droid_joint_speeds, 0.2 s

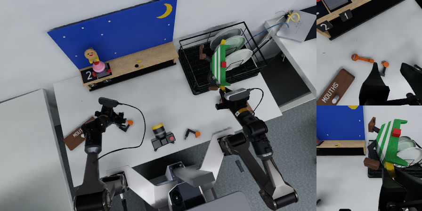R joints 0 29 -32 -1 35 1, 218 -292 267, 88 0 -48, 1 -100 1, 16. L joints -9 76 -52 -19 45 34, 302 194 163, 39 -30 -87, -55 -83 4, 55. Camera 23 72 1080, 26 -8 -96, -32 -95 0

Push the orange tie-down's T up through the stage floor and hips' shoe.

[0.00, 0.00, 0.00, 0.00, 0.00, 0.00, 1.00, -0.34, -0.25, 0.49, -0.52, -0.71, -0.16, 0.46]
